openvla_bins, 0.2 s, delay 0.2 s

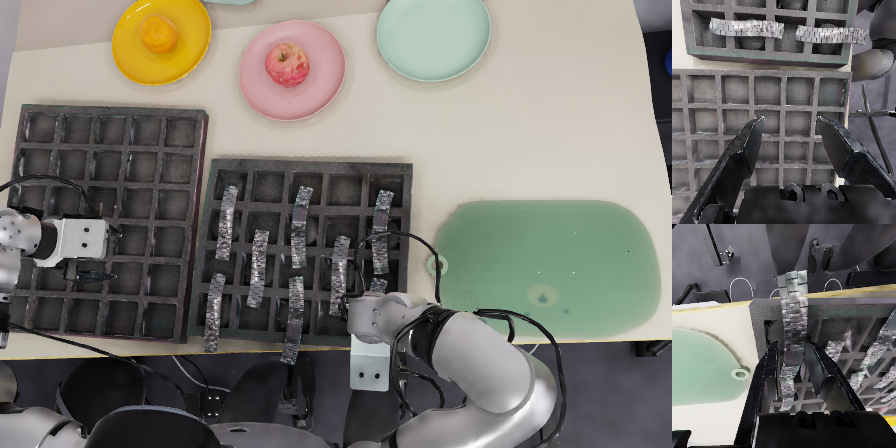R 57 144 802, 10 23 97, -99 -4 11, 26. L -332 45 814, 48 21 85, -2 97 -23, 58. Camera 867, -16 -22 -96

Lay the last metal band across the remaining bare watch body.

128 129 128 128 128 128 36 128 128 128 128 128 128 181
